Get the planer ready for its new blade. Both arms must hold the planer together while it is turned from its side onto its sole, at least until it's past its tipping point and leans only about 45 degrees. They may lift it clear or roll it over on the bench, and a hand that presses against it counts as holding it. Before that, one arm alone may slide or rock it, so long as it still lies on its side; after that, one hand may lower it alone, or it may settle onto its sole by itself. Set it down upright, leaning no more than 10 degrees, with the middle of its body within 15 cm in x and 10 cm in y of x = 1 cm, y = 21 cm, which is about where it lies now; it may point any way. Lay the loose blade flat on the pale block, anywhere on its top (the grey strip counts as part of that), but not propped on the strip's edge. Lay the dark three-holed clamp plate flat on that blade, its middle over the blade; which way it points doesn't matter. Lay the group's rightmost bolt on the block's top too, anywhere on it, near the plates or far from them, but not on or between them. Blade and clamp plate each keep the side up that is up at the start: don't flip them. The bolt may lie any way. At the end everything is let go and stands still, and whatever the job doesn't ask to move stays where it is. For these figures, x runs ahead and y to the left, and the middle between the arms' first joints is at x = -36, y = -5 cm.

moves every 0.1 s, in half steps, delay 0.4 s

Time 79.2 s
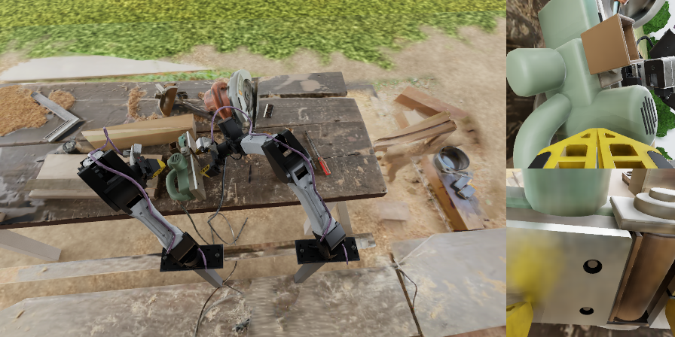C560 R442722382411537473472502596089 L416707371574540554546411503000

R500500500500500500500 L500500500500500500500
R500500500
R497500496
R497500494
R497500494
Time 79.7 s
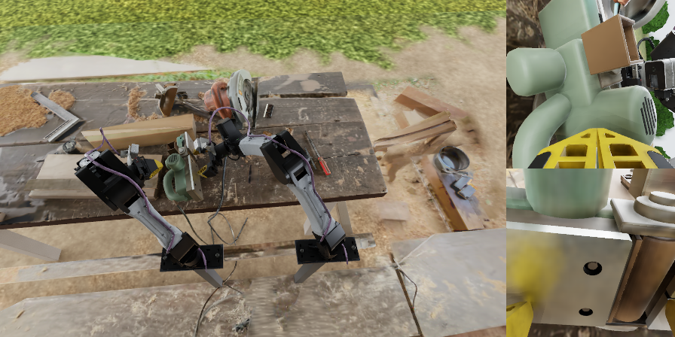C560 R440721381411537474472501596089 L414707371575540553545411503000

R491500491500496500500
R488500486 L500502498498500500500
R479502477502492500500 L502502498
R470502468504488502500 L502502496496502498500
R461502459504484502500 L505504495
R452502450505482505500 L505504495
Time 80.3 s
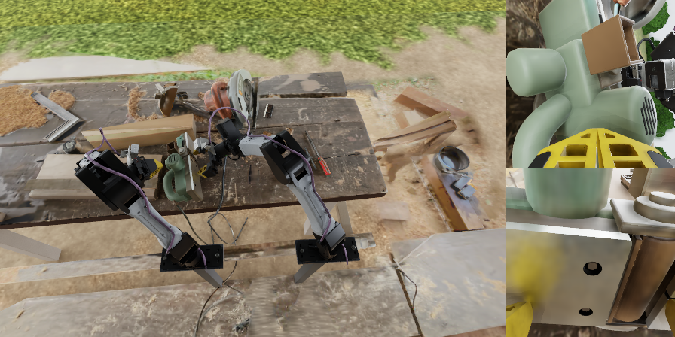C560 R440721381411538474472501596089 L414707371575540554545411502000

R447502441505482507500 L503504494
R442502434505484509500 L503504494
R438502430505484509500 L500504496
R433500423507486511500 L497504496494502497500
R429500421505486511500 L495504495494502497500
